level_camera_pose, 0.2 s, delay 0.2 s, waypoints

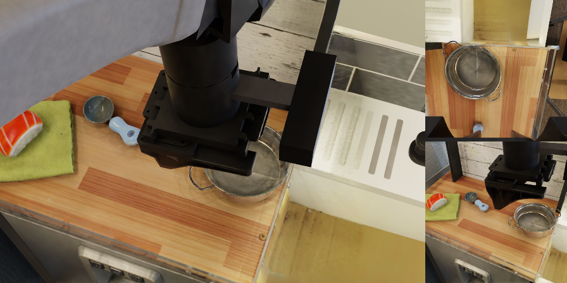R -40 500 290, 8 100 0, -29 2 -96, 41. Camera 596, 0 86 50, 100 0 0
R490625323508600500471502404041

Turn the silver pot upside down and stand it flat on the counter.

R492626322545589499489505401050
